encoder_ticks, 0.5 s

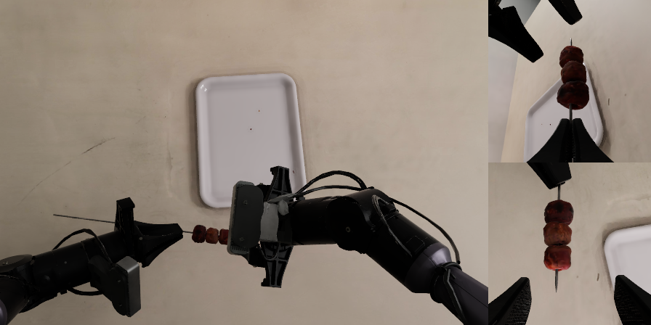R joints 35 89 -56 37 39 -68, 215 5 152, 7 55 -83, 100 -8 2, 61. L joints -1 80 -13 81 -59 29, 209 117 134, 37 -84 -40, -64 8 -77, 2. Camera 92 8 883, 29 0 -96, 1 -100 0
2442,3064,1408,2464,2496,1271,61,2039,2963,1902,2969,1373,2373,2

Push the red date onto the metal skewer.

2143,2900,1626,2722,2431,1078,62,1855,3099,1710,2844,1563,2116,0
